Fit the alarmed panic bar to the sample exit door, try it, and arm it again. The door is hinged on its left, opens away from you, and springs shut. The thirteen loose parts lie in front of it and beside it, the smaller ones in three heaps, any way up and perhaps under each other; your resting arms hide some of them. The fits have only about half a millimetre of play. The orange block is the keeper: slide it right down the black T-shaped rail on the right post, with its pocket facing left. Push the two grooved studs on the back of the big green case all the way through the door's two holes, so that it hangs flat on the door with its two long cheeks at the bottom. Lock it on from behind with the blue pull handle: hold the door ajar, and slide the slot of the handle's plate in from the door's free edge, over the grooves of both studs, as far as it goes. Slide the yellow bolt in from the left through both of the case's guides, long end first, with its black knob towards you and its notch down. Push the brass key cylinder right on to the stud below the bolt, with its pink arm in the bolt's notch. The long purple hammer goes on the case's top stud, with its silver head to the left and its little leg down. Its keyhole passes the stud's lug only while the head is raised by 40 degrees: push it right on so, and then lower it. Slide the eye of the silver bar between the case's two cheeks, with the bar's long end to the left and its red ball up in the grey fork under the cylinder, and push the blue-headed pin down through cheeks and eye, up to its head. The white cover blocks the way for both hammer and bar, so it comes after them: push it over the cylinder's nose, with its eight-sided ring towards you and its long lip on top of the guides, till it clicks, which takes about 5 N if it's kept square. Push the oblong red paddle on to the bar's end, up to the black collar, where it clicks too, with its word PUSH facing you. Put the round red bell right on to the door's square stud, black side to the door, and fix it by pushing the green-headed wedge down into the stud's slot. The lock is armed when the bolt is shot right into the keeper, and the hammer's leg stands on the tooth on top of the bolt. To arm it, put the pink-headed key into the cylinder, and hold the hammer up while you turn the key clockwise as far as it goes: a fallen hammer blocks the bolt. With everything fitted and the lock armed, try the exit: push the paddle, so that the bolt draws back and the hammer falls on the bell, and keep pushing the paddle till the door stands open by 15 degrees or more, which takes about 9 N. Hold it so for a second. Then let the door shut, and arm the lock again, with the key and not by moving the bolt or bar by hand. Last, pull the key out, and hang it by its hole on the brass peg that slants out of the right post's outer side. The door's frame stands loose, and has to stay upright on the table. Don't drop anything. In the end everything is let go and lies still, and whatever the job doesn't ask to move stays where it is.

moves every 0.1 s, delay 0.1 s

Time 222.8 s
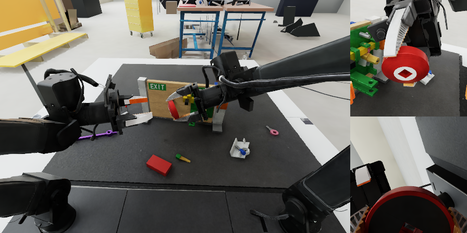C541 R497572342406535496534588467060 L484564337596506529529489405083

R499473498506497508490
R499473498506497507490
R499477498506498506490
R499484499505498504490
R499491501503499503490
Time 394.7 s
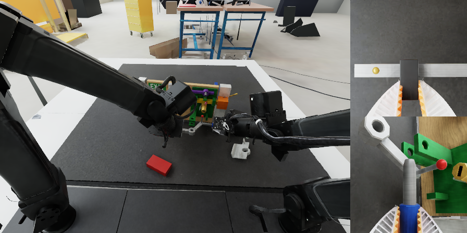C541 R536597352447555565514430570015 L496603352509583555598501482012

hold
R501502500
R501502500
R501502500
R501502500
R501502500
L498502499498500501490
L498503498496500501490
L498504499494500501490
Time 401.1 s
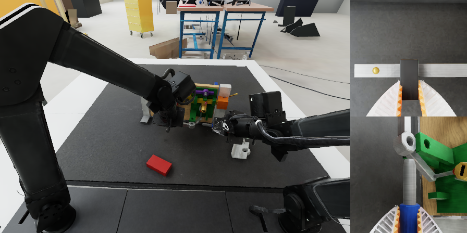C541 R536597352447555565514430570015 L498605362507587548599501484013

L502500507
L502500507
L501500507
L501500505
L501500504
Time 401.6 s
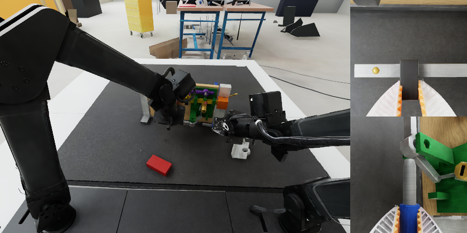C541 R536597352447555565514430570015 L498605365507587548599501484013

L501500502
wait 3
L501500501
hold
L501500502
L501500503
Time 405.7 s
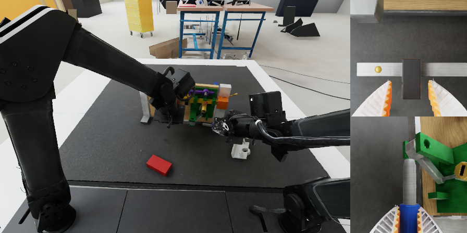C541 R536597352447555565514430570015 L498605367507588548599501484028

R500499500 L495495492498499502532
R502503499499500498490 L495486487498500502517
R504506497498501497490 L495479482497500502500
R510513495495503487490 L503473484499503496500
R515520493491505478490 L510470489500506489500
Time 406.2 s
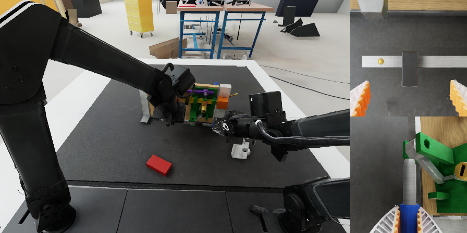C541 R536598352448556565513430570015 L498600365509587548599499484059

R517514494491503461490 L508470497502511475500
R518499500493502448490 L505471503503517464500
R512482507497499440490 L489473509504520456500
R513479508497499436490 L483468514506522451500
R514480506497499433490 L478468512507522451500
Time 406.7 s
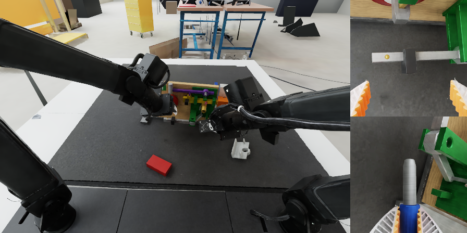C541 R532595354481577561473436572015 L490592365544576548590462478059

R515476505497499432490 L478468508508522453500
R512472505498498433490 L479472507508520457500
R510467506498497433490 L477476505508518461500
R507466507499497436490 L481485505506514469500
R504466508499496439490 L483496503502511476500
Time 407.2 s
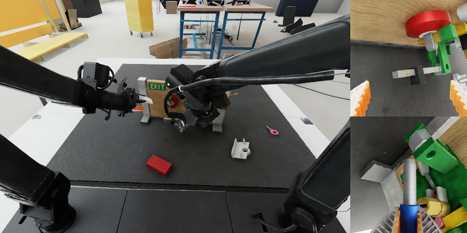C541 R524588359525574562436465568015 L474587371575547547563428471059

R502471507500497449490 L491502500499508485500
R500476507501498458490 L494505499498505491500
R501482505502499471490 L499505498498504494500
R500487504502499481490 L501505497498504495500
R506488501502500487490 L502505497498504496500
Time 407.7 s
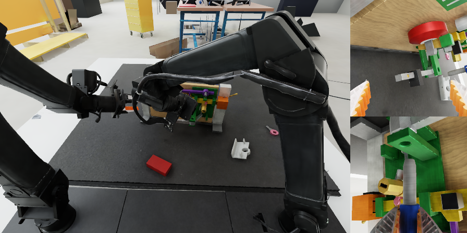C541 R515584364551557564424494565015 L469588372582536545552420470059

R508488500501500489490 L503504497498504497500
R509489499501500489490 L502504497498504497500
R509490498500500489490 L502504497498503497500
R509490498500500489490 L502503498499503497500
R509491498500500489490
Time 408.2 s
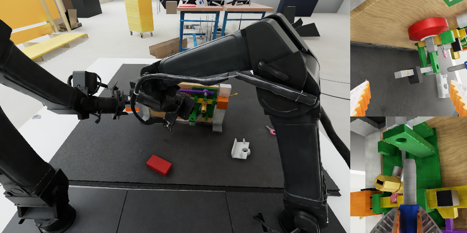C541 R515583365552556565424494565015 L469589371583536543550418471059

R509492498500500490490
R509494497499500492490
R507496497498500494490
R505498497498500496490
R503499498
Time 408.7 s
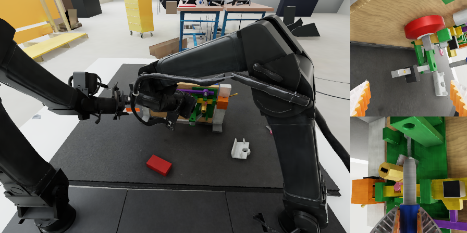C541 R516581365556551565424499565015 L469589371584534541548418470059

R501501499
hold
hold
hold
hold
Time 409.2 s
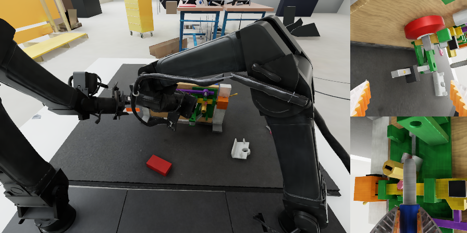C541 R517581364557550565424502565015 L469589371584534541548418470059

hold
R499504504500499502490
R498507508500499504490
R499510511499500504490
R501514511499500504490
R504515509498501502490
R505517505497501501490
R505518501497500500490
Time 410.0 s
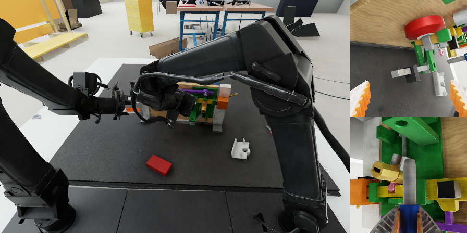C541 R516581367555551566424499565015 L469589371584534541548418470059

R504517499496500500490
R504514500497500500490
R503512500
R503511500
R503511500
R503511500
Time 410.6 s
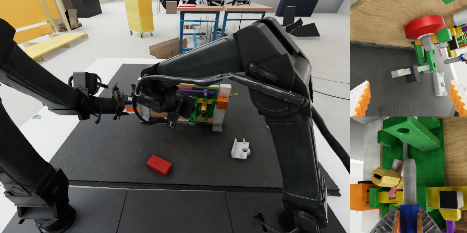C541 R517583367556551566424500565015 L469589371584534541548418470059

R503509500
R502506501
R501504501
hold
hold
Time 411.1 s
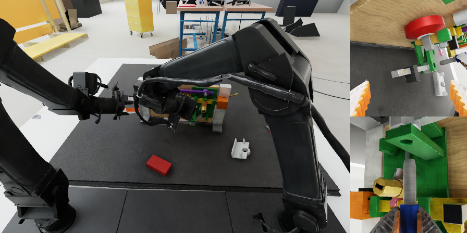C541 R517586367555553564424501565015 L469589371584534541548418470059

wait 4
R500500500501500499490
R500502499
R501504499502500498490
R500504499
R499503500
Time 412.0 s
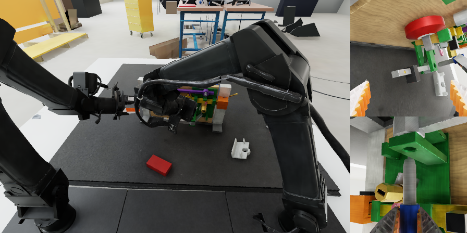C541 R518587367556553564424503565015 L469589371584534542548418470059

R499501501503500500490
R499499501503500500490
R499497501503500500490
R498496501503500500490
R498496501503500500490
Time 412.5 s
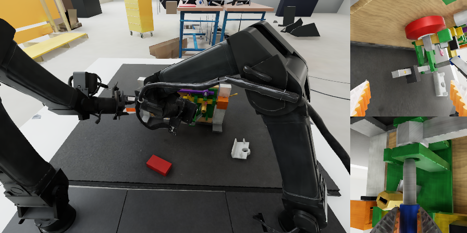C541 R518589367557553564424503565015 L469589371584534542548418470059

R498496501503500500490
R499496501503500500490
R500497502
R499497501
R499498501
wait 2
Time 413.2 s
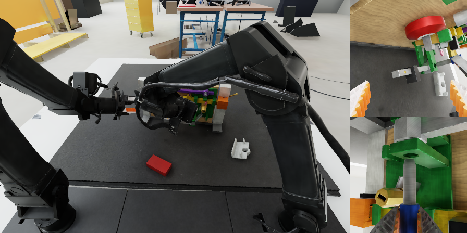C541 R518588367557551565424502565015 L469589371584534542548418470059

hold
hold
hold
hold
hold
hold
R500500500
hold
R500501500
R501501500499500499490
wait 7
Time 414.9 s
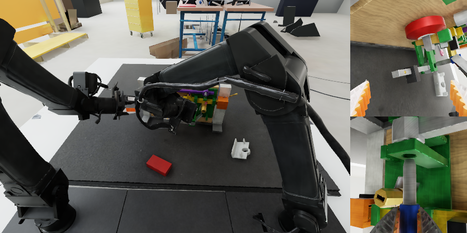C541 R518588367557551565424502565015 L469589371584534542548418470059

hold
hold
hold
hold
hold
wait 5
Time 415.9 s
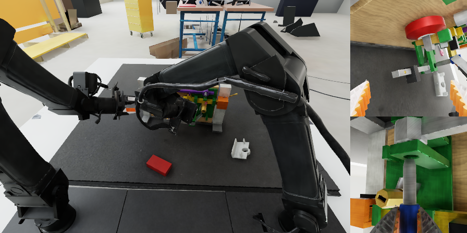C541 R518589367557551564424503565015 L469589371584534542548418470059

hold
R499500500
R498500501
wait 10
R500501500
R499501500
R499503500
R499504500
